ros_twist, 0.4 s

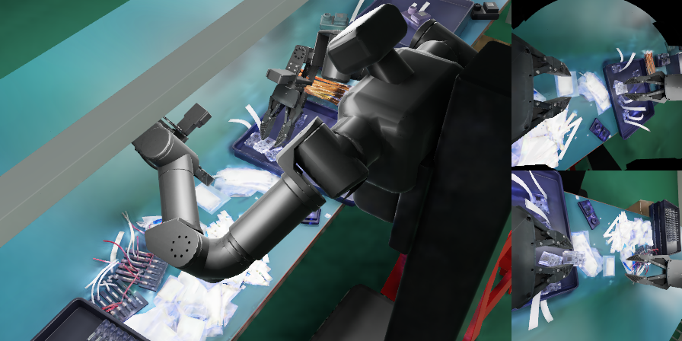R 368 -68 93, 1 56 -83, 100 -2 0, 40. L 410 152 98, -7 -52 -85, -99 16 -1, 53. Camera -427 951 1253, 45 -55 -70, -77 -64 0

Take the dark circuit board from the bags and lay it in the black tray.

right_twist: {linear: {x: 0.012, y: -0.141, z: -0.012}, angular: {x: -0.04, y: 0.01, z: -0.01}}
right_gripper: {position: 0.027}
left_twist: {linear: {x: 0.032, y: 0.114, z: -0.020}, angular: {x: 0.13, y: -0.06, z: -0.44}}
left_gripper: {position: 0.054}
